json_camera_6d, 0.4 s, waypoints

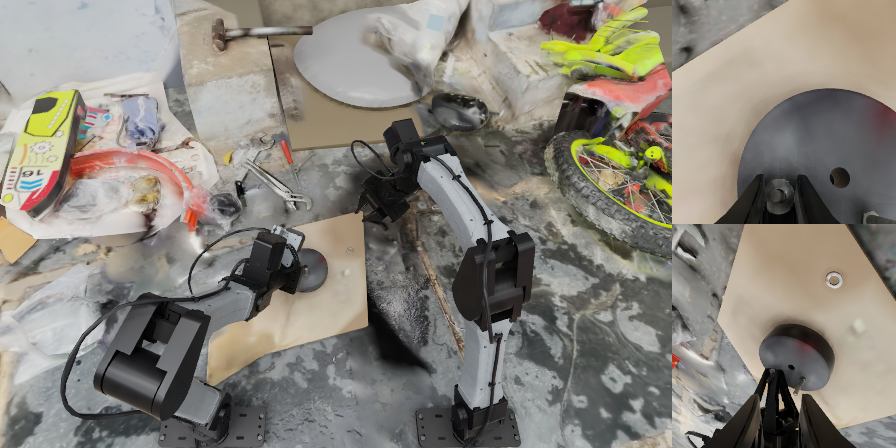R 60 -24 909, -52 42 75, 63 77 1, 21. L -106 93 969, 25 -14 96, 93 32 -19, 17. Camera 907, 3 -57 -82
{"right": {"position": [0.060, -0.024, 0.909], "rotation": [0.577, -0.477, 0.663, 0.633, 0.774, 0.006], "gripper": 0.021}, "left": {"position": [-0.106, 0.093, 0.969], "rotation": [0.276, -0.939, -0.207, 0.929, 0.315, -0.192], "gripper": 0.017}}

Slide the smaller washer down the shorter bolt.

{"right": {"position": [0.060, -0.024, 0.909], "rotation": [0.577, -0.478, 0.662, 0.633, 0.774, 0.007], "gripper": 0.022}, "left": {"position": [-0.106, 0.091, 0.968], "rotation": [0.276, -0.937, -0.215, 0.930, 0.316, -0.187], "gripper": 0.030}}
